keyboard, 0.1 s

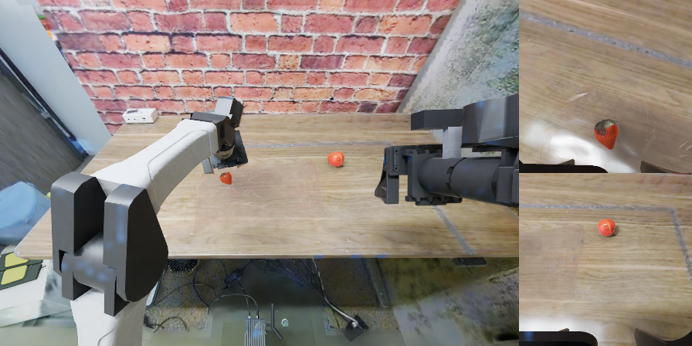R 282 331 255, 0 68 73, 100 -2 2, 73. L -110 439 439, -20 78 60, 95 -1 33, 74. Camera 546, -1 72 69, 100 1 0

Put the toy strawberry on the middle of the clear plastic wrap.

L> d1 f2 w2
